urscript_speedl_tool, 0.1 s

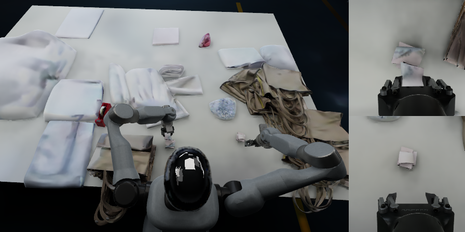R 543 1201 549, 2 97 25, 100 -1 -3, 68. L -29 1270 655, 0 100 1, -98 0 -20, 46. Camera 1343, 1 84 55, 100 -2 0

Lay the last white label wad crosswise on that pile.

speedl(in_tool([0.000, 0.000, 0.000, 0.00, 0.00, 0.00]), a=5) # right
rq_move(82) # right
speedl(in_tool([0.031, -0.007, -0.001, 0.01, 0.00, 0.07]), a=5) # left
rq_move(155) # left
